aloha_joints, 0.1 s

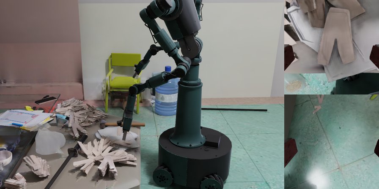R joints 119 -89 73 75 -9 -51 -157, 576 -406 195, 52 -1 -85, -2 -100 0, 86. L joints -77 -100 98 -96 21 52 -32, 345 413 86, 19 7 -98, 36 -93 0, 81. Base. Head 31 64. Camera -309 1950 942, 31 -89 -34, -94 -33 0
[-1.350, -1.738, 1.705, -1.680, 0.360, 0.909, -0.557, 0.94, 2.076, -1.555, 1.275, 1.303, -0.162, -0.884, -2.747, 1.00, 0.000, 0.000, 0.000, 0.550, 1.119]

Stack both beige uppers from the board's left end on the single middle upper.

[-1.382, -1.743, 1.695, -1.576, 0.383, 0.843, -0.583, 0.93, 2.076, -1.555, 1.275, 1.303, -0.162, -0.884, -2.747, 1.00, 0.000, 0.000, 0.001, 0.548, 1.118]
